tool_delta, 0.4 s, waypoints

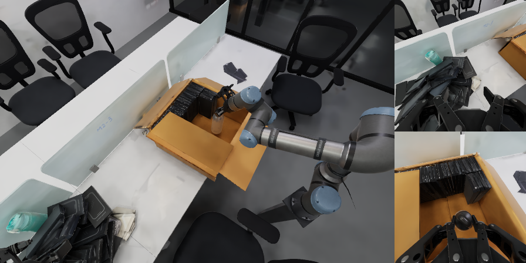R 128 853 624, -33 87 36, 73 0 68, 46. L -458 684 -37, -23 88 42, 87 0 49, 88. Camera 1107, 0 87 50, 100 0 0

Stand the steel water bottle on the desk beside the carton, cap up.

R504500494500501500460
